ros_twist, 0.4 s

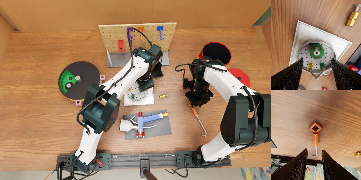R 243 -265 64, -34 -13 -93, 35 -94 0, 31. L 355 -10 73, -2 0 -100, -92 -39 2, 59. Camera 68 26 801, 34 0 -94, -3 -100 -1

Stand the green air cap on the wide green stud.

right_twist: {linear: {x: 0.000, y: 0.000, z: 0.000}, angular: {x: 0.00, y: 0.00, z: 0.00}}
right_gripper: {position: 0.031}
left_twist: {linear: {x: -0.020, y: 0.013, z: -0.060}, angular: {x: 0.03, y: 0.04, z: -0.01}}
left_gripper: {position: 0.053}
